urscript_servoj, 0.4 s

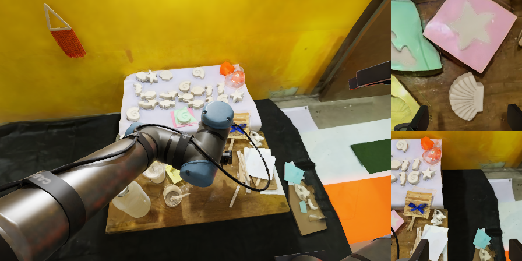R joints -74 -54 -110 -77 82 14, 379 -359 439, 50 -2 -86, -1 -100 2, 87. L joints -116 -104 -118 -49 90 -16, 384 -42 57, 0 0 -100, -17 -99 0, 87. Camera 128 33 732, 52 -6 -85, -11 -99 0
servoj([-1.2916, -0.9493, -1.9251, -1.3508, 1.4331, 0.2431]) # right
rq_move(1) # right
servoj([-2.0214, -1.8164, -2.0583, -0.8635, 1.5794, -0.2828]) # left
rq_move(1) # left

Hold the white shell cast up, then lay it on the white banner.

servoj([-2.0214, -1.8320, -2.0692, -0.8429, 1.5768, -0.2811]) # left
rq_move(8) # left
